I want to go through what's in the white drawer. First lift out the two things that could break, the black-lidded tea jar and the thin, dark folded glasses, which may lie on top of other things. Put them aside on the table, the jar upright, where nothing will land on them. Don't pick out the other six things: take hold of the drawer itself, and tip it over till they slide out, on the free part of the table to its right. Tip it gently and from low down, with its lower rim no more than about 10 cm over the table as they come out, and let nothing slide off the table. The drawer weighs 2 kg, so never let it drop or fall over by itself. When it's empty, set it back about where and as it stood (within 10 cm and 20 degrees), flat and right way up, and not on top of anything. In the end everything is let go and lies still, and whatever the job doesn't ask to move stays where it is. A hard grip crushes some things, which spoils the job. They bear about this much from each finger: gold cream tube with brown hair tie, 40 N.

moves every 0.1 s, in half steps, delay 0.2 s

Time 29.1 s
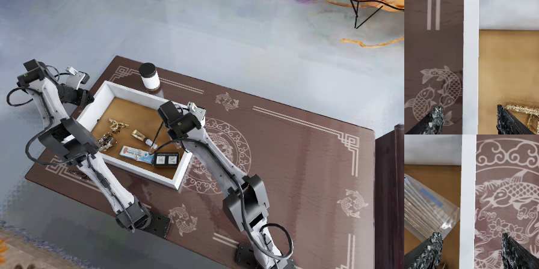C564 R497678334517588545594499465052 L383677374516588544594499467045

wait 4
R499510513502498502500 L499512513502498502500
R496520526503496503500 L496524526505496503500
R501540539 L501546539
R500554553505496505500 L505566548
R505574556 L508580545
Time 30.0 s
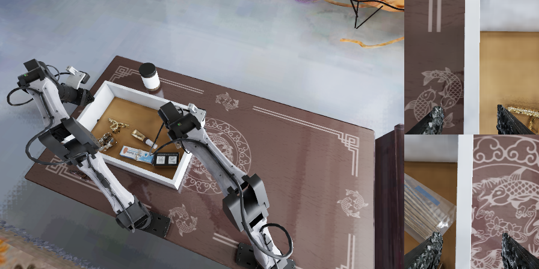C564 R498679334518588544594498465052 L383678375516588545594500466045

R510586553 L507584539500496500500
R508572543498498502500 L504568528498496500500
R504554534498498502500 L499550521498496500500
R496532528 L496532511
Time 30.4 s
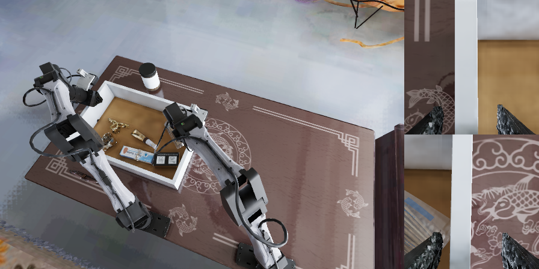C564 R500688338519588544594497465052 L387688381518588544594498465045

R493518522501496506500 L494516508
R491510523504496507500 L492504508503496505500
R490510521504496507500 L492502508503496505500
R492510518501496506500 L491504506503496503500
